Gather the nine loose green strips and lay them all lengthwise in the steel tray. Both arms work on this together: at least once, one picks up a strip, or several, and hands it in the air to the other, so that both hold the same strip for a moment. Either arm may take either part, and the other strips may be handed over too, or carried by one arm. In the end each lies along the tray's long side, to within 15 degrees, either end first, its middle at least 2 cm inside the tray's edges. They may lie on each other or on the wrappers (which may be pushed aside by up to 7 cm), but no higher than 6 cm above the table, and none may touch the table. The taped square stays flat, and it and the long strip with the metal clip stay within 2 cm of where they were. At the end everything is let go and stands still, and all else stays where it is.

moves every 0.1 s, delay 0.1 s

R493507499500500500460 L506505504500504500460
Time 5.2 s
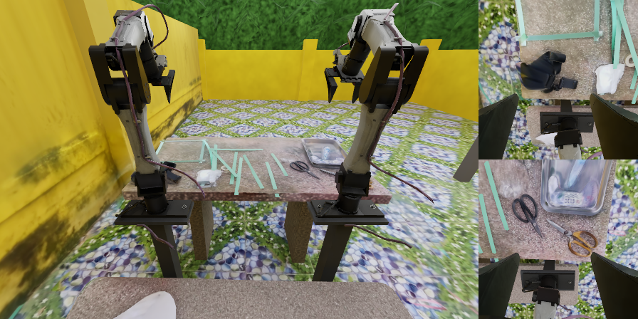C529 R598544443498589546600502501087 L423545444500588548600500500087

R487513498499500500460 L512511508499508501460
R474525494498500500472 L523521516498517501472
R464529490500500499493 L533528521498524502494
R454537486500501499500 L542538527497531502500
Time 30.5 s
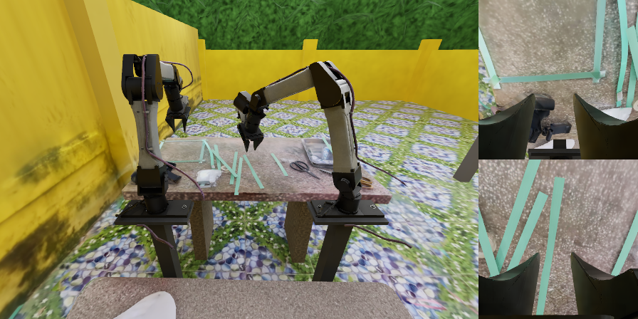C529 R510600455485588545592496539038 L431585472501595533600499500046

R427513498493493501500
R438520497494495501500
R459524497495497500500
R471525497497498500500
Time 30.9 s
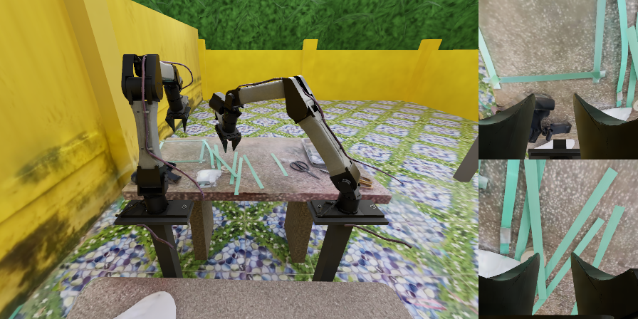C529 R488602455482591538589499545038 L431585472501595533600499500046

R485518497
R490512497
R492508497
R493508497
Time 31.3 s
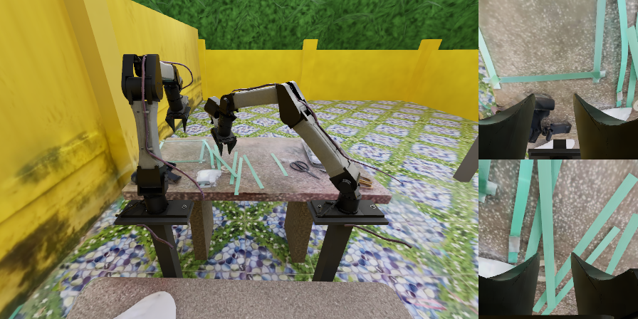C529 R484606455482591537589499545038 L431585472501595533600499500046

R493509497
R493509497
R494508496
R497506497
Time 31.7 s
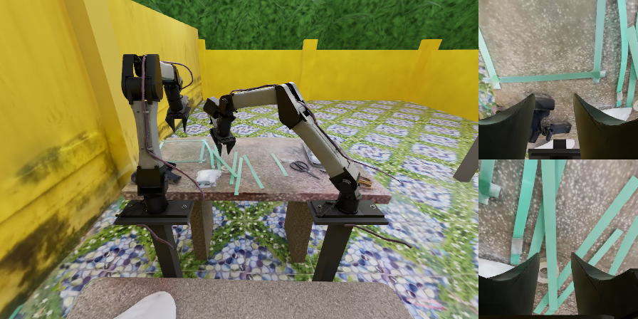C529 R483606455482591537589500546038 L431585472501595533600499500046

R499503498
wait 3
R502501500
R504504500
R506507498
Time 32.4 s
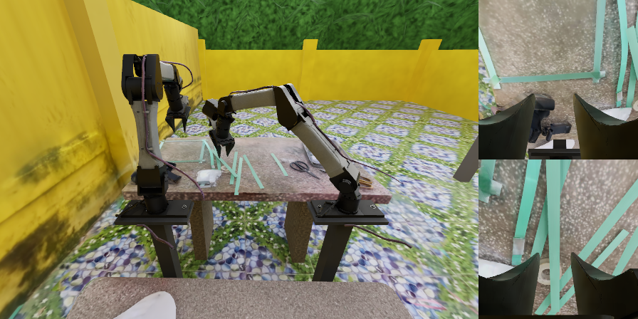C529 R482608454482592536589500547038 L431585472501594533600499500046

R509511497
R511508496
R509501498
R506493500
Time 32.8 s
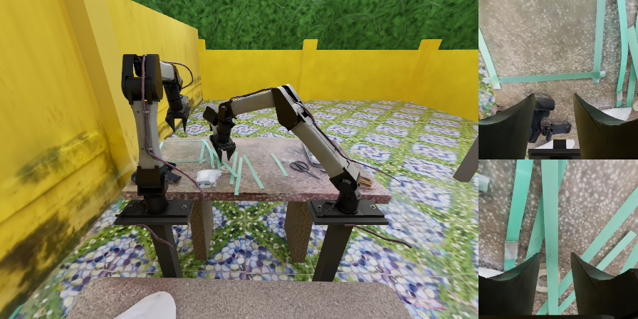C529 R483614453483592534588499547038 L431585472501594533600499500046

R505489501
R504486502502501502500
R504486502502501502500
R504486502502501503500
R504486502502501502500
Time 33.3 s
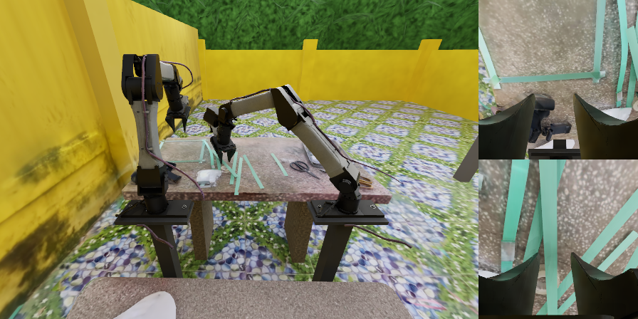C529 R484615453484593534588499547038 L431585472501594533600499500046

R503486502
R501488502
R502493501
R503499501
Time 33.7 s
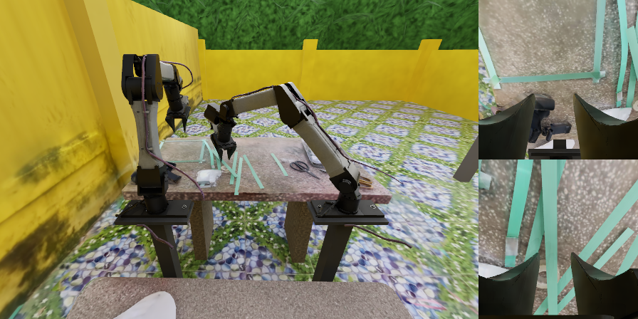C529 R484611453481592535588500547038 L431585472501594533600499500046

R503502500
R502503500
hold
hold
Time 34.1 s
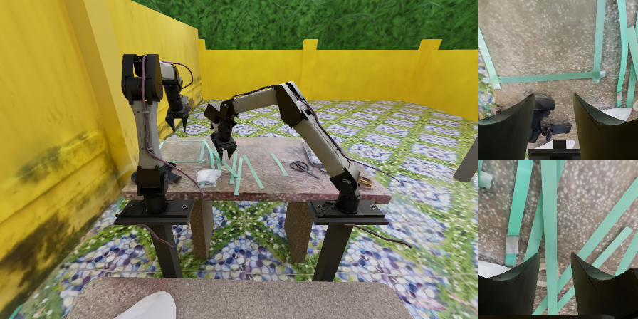C529 R484611453482592535589500547038 L431585472501594533600499500046

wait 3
R502505499
R503508499
R502510499
R499507501
R498505501
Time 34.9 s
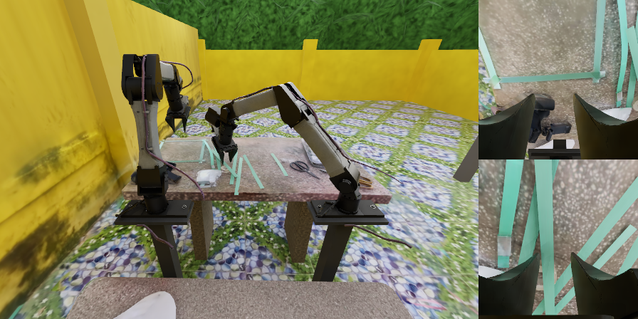C529 R485615452483592534589499546038 L431585472501594533600499500046

R498504502
R498505502
R498505502
R498506501
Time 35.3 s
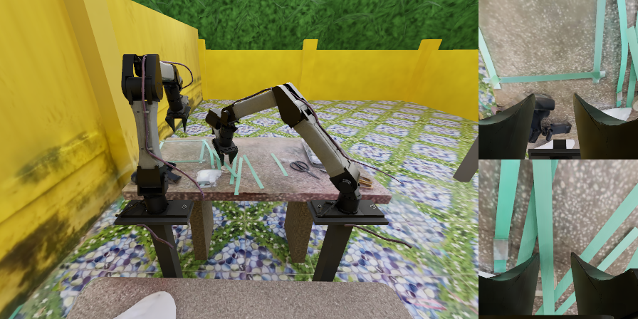C529 R485617452483592535589499546038 L431585472501594533600499500046

R498507501
R499506501
R500506501
R500506500
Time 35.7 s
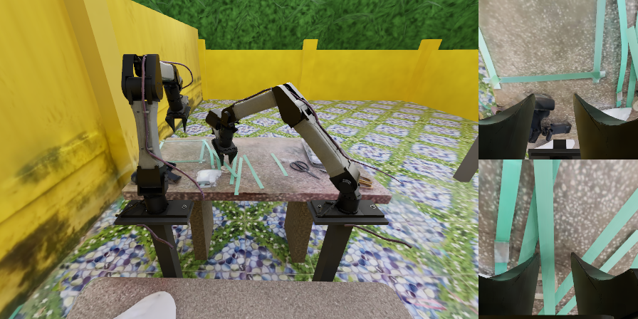C529 R485617452482592536589499546038 L431585472501594533600499500046

R500506500
R500506499
R501506499
R501506499
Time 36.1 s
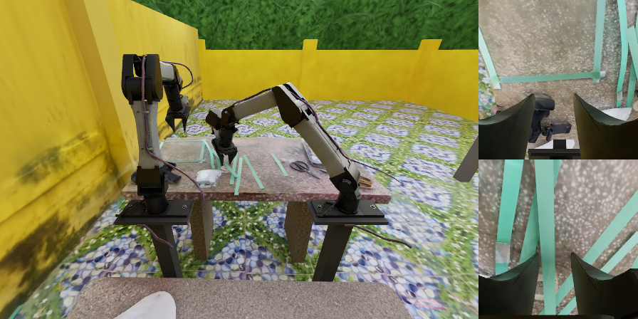C529 R485617452481591536589500546038 L431585472501594533600499500046

R501506499
R501506499499500499462
R501505499499500499462
R502505499499500499483
R502506499499500499486
